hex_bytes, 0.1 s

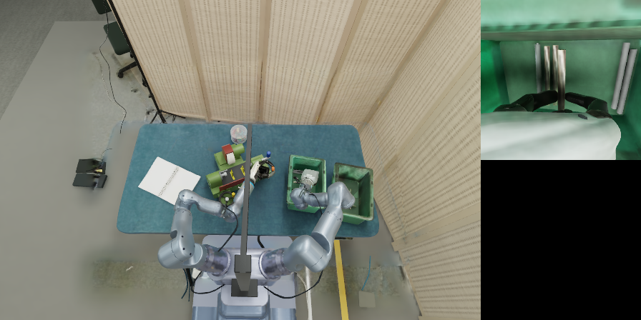R 328 1339 581, -2 99 -17, 16 17 97, 9, tips 1 107 99, -20 120 130, -26 79 87, -42 75 79, -59 69 78. L 141 1173 589, 99 0 12, -12 0 99, 22, tips 2 93 115, 21 117 144, 30 69 105, 44 68 91, 58 62 77. Camera 1407, -2 88 48, 100 2 0

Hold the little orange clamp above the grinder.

80481584A800800800FFF800800800800800800800800800800800800800800800800800800800800800FFF800800800800800800800800800800800800800800800
